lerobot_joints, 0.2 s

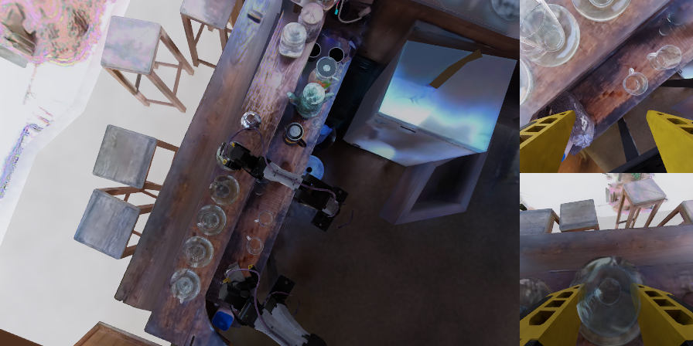R joints 3 115 74 -4 -2 -2, 522 -207 207, 70 7 -71, 10 -100 -1, 57. L joints 1 56 39 -52 13 28, 208 207 241, 35 -22 -91, -50 -86 1, 94. Camera 321 -142 1590, 3 -5 -100, -85 -52 0
{"right_j1.pos": 3.2, "right_j2.pos": 115.1, "right_j3.pos": 73.7, "right_j4.pos": -4.0, "right_j5.pos": -2.1, "right_j6.pos": -1.8, "right_grip.pos": 60, "left_j1.pos": 0.7, "left_j2.pos": 56.3, "left_j3.pos": 39.4, "left_j4.pos": -52.4, "left_j5.pos": 12.6, "left_j6.pos": 28.5, "left_grip.pos": 99}

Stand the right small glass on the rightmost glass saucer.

{"right_j1.pos": 3.2, "right_j2.pos": 115.3, "right_j3.pos": 72.6, "right_j4.pos": -3.0, "right_j5.pos": -1.4, "right_j6.pos": -1.5, "right_grip.pos": 53, "left_j1.pos": 0.7, "left_j2.pos": 56.3, "left_j3.pos": 39.4, "left_j4.pos": -52.4, "left_j5.pos": 12.6, "left_j6.pos": 28.5, "left_grip.pos": 100}
